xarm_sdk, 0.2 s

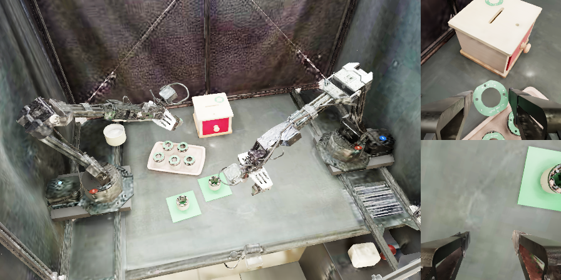R -129 -34 98, -4 17 -98, 96 29 1, 52. L 196 174 145, 40 -61 -69, -84 -55 0, 42. Camera -703 218 1040, 65 -13 -75, -20 -98 0
right.set_servo_cartesian([-129.2, -33.9, 98.2, 179.6, -10.1, 107.0])
right.set_gripper_position(836)
left.set_servo_cartesian([196.2, 174.0, 145.4, 179.8, -46.8, -56.6])
left.set_gripper_position(672)

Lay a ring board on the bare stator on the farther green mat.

right.set_servo_cartesian([-132.5, -39.2, 99.9, 179.6, -10.2, 107.7])
right.set_gripper_position(850)
left.set_servo_cartesian([154.9, 187.1, 132.8, 180.4, -47.1, -62.1])
left.set_gripper_position(472)
